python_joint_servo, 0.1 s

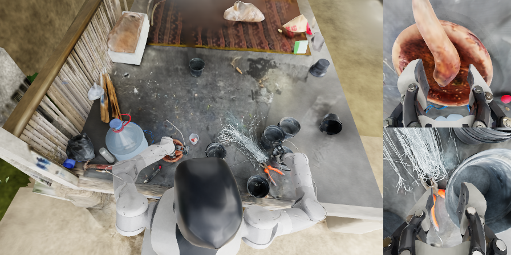R joints -50 -20 32 -63 -25 -26 39, 471 -531 135, 44 12 -89, 37 -93 6, 35. L joints 46 -64 -15 -65 78 -41 -32, 464 164 50, 20 -17 -97, -98 7 -21, 60. Camera -42 29 1415, 47 2 -88, 9 -100 2
right.servo_j([-0.880, -0.348, 0.562, -1.105, -0.436, -0.455, 0.683])
right.gripper.move(0.035)
left.servo_j([0.811, -1.109, -0.261, -1.136, 1.358, -0.715, -0.562])
left.gripper.move(0.060)

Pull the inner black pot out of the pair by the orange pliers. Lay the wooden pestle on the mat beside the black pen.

right.servo_j([-0.885, -0.362, 0.557, -1.083, -0.448, -0.461, 0.667])
right.gripper.move(0.034)
left.servo_j([0.811, -1.129, -0.251, -1.101, 1.375, -0.708, -0.540])
left.gripper.move(0.061)
